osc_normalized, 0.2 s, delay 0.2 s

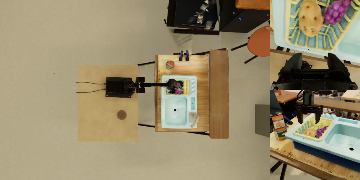R 312 5 145, -34 -13 -93, 34 -94 1, 50. Camera 108 -86 1995, -2 4 -100, 100 4 -2

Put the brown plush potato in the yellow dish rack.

[-0.001, 0.000, 0.000, 0.000, 0.000, 0.000, -1.00]
